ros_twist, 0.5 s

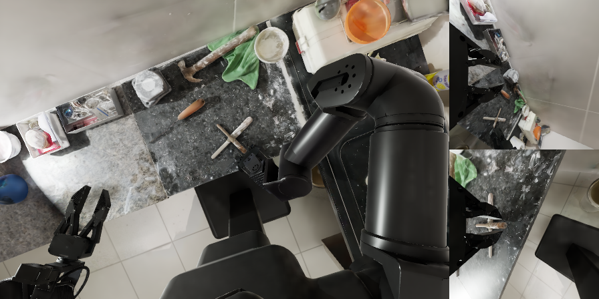R 193 -111 28, 31 15 -94, -43 90 0, 32. L 243 297 290, 75 -48 -45, -53 -85 1, 43. Camera 286 -99 880, -9 6 -99, -34 -94 -3

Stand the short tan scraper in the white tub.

right_twist: {linear: {x: 0.000, y: 0.000, z: -0.008}, angular: {x: -0.01, y: 0.01, z: 0.00}}
right_gripper: {position: 0.000}
left_twist: {linear: {x: 0.000, y: 0.000, z: 0.000}, angular: {x: 0.00, y: 0.00, z: 0.00}}
left_gripper: {position: 0.043}
